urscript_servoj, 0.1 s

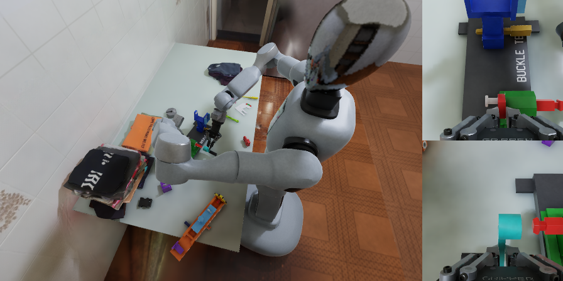R joints -2 41 -68 107 44 -31 -24, 376 -17 66, 7 59 -80, 99 -12 0, 8. L joints -36 -65 107 -83 -68 11 37, 498 1 125, -3 -48 -88, -99 11 -3, 9. Camera 134 540 1041, 21 -53 -82, -93 -38 0
servoj([-0.0295, 0.7090, -1.1837, 1.8664, 0.7750, -0.5370, -0.4132]) # right
rq_move(234) # right
servoj([-0.6363, -1.1293, 1.8609, -1.4494, -1.1936, 0.1839, 0.6472]) # left
rq_move(231) # left

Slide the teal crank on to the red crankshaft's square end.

servoj([-0.0234, 0.7151, -1.1834, 1.8571, 0.7780, -0.5428, -0.4197]) # right
rq_move(255) # right
rq_move(255) # left
